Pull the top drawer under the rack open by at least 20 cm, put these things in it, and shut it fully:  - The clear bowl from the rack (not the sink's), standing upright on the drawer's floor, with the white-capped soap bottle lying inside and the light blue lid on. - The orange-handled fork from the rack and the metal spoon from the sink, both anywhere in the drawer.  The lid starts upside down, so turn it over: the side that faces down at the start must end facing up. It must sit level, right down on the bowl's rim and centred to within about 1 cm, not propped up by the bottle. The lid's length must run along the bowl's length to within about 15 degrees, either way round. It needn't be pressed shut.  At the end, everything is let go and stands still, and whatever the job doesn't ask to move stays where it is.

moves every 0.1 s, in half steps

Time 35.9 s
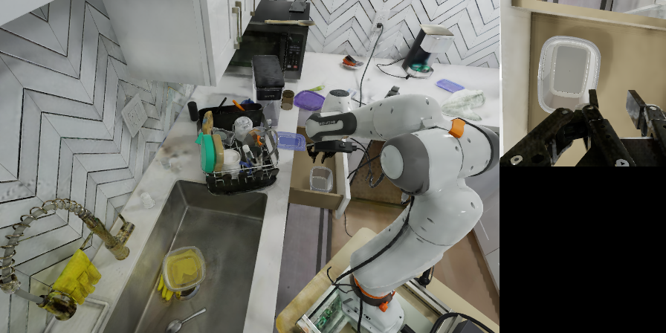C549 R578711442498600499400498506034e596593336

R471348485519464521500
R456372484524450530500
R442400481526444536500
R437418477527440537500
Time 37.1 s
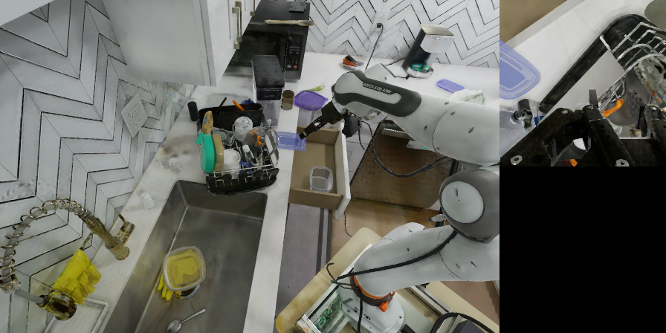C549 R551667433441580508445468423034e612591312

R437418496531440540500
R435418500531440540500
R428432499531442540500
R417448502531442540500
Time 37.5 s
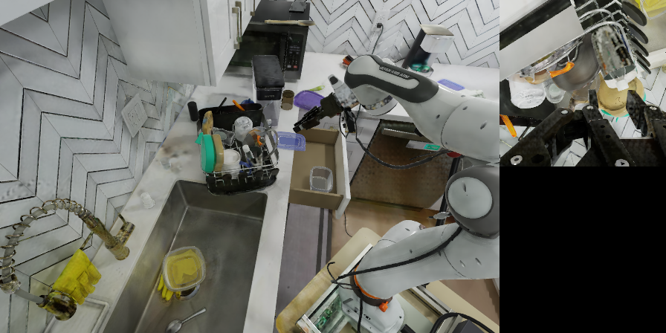C549 R540653428424565497480472406034e614592315

R399488499529446536507
R383522500527450530507
R376556500524458525510
R376576500520466520505
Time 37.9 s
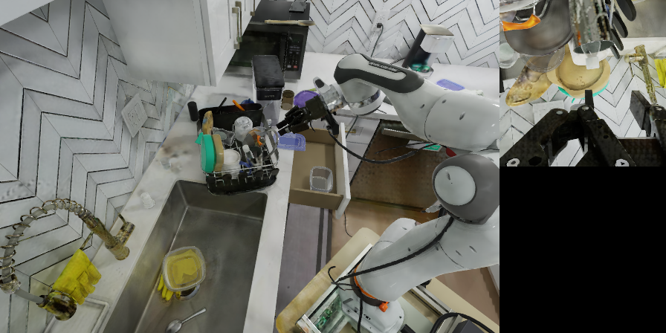C549 R523653423416551482510483402044e611591322

R387580502517472515509
R400578504516476513500
R435556514511486510500
R465536523508494504500
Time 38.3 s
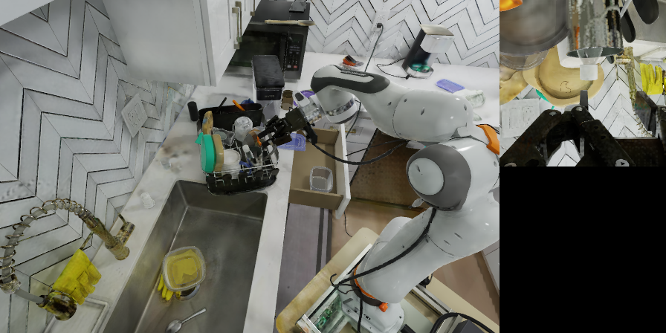C549 R509662419416546473525490404051e603591329

R488520529
R497510528
R499508527
R500512526
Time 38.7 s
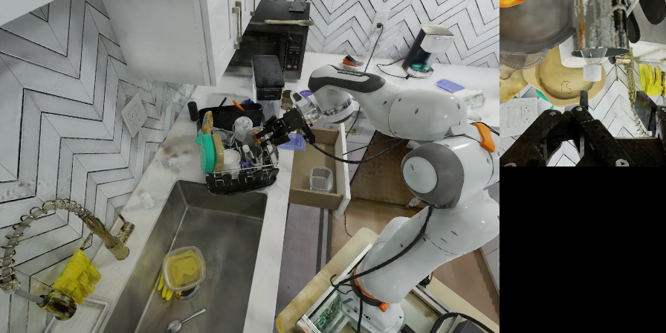C549 R508662420415546473526491404051e601592331

R501514523
R500516519
R500512514
R499506510
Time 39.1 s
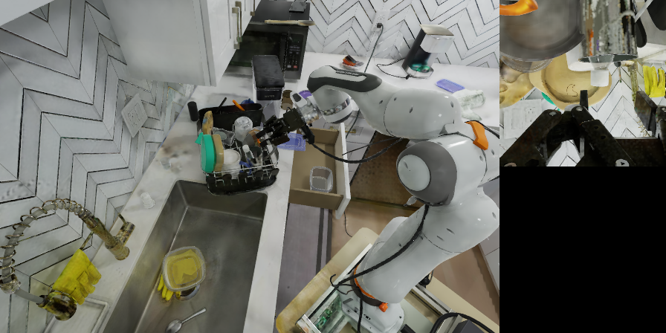C549 R508664422415546474525491404051e599592332

R501502504
hold
hold
hold
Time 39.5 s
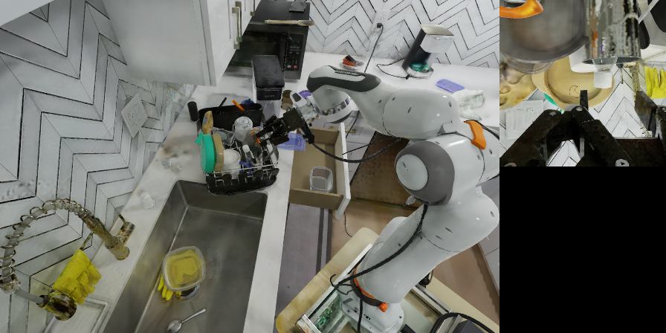C549 R508665423415547475524492403051e599592333

hold
R501496497
R499496496
R499496496
R499496496
R499496496
R481510489
R463524484
R448536479
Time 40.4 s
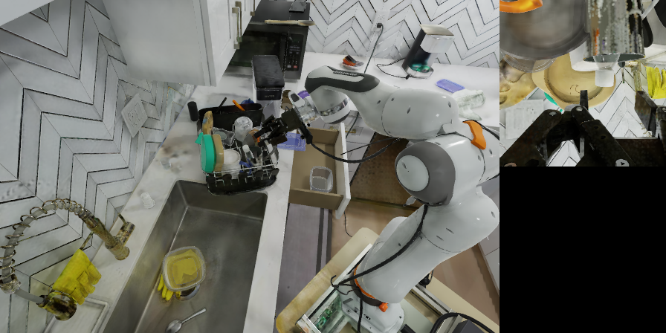C549 R505665422415547475524492403051e598592332

R442546478
R445548481499500498490
R449546484499500498490
R465536490500500500492
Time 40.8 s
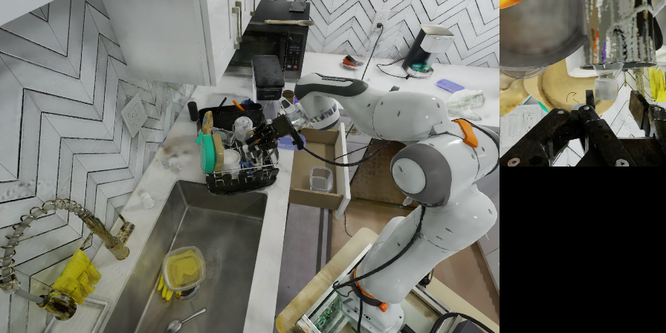C549 R498669419415547475524492403040e596592333

R480526494
R492518498
R496514501
R497514499
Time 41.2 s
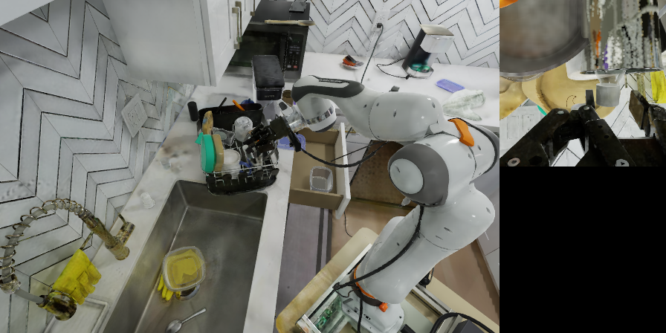C549 R496671419415546476524492403040e595592333

R497512499
R497512499499500498460
R496508501499500498460
R498502501500500500463
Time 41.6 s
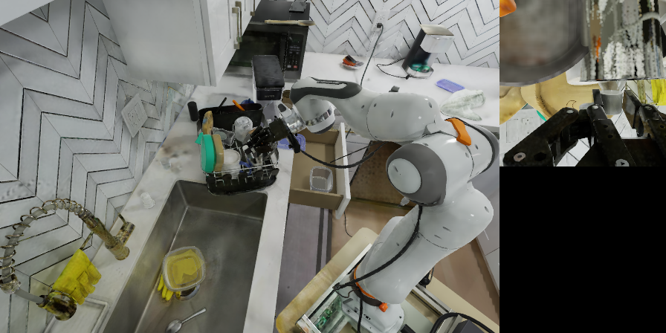C549 R496672419415547475524492403025e594592334

R499500503500500500473
R501498502500500500477
R501498502500500500477
R498474501500500500478
R494450502
R491412501
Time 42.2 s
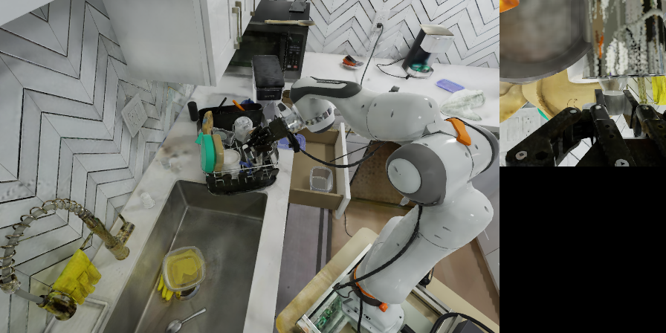C549 R495671420415546476523493403023e595592334

R492378498
R496354493
R500342488
R525350491492506491490
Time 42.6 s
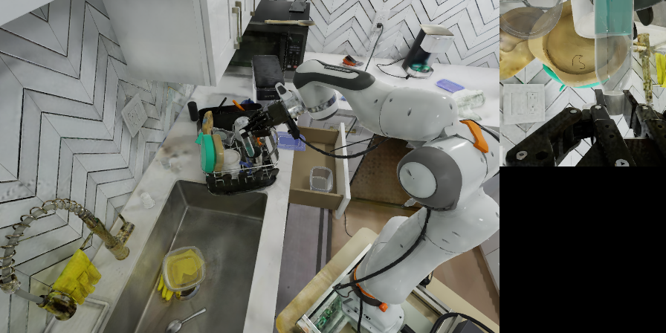C549 R493652421414545478522494403022e599592330

R547362495488514486490
R591410507479530475490
R626452518473544470490
R650488528470556465490
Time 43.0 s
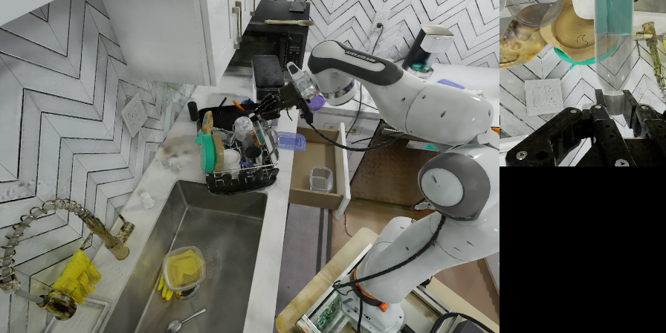C549 R504639425416552486506484402022e606591324

R657508528469562463490
R651526526468564461490
R642534524468564461490
R632550526468564461490
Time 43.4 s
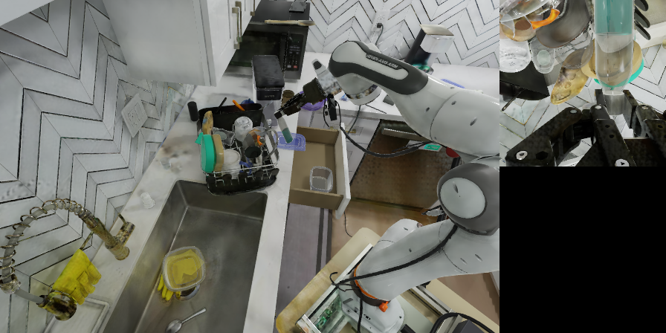C549 R526642432424565502472470409022e611591317

R626562532468566461490
R620576536469566460490
R615586540469568460490
R611590542469568460490
